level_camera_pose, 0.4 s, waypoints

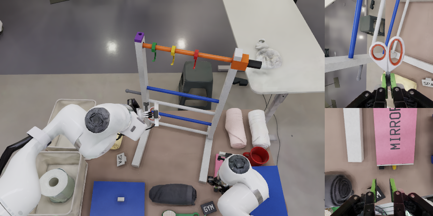R 256 1131 319, 2 100 8, 99 0 -17, 28. L -90 841 515, 26 80 54, 14 52 -84, 9. Camera 1233, 0 84 55, 100 0 0
R564783330502600508599500483028 L477710379526580554514552416009

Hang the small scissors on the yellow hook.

R563784329501600507599500483028 L482702381525576560529553420000
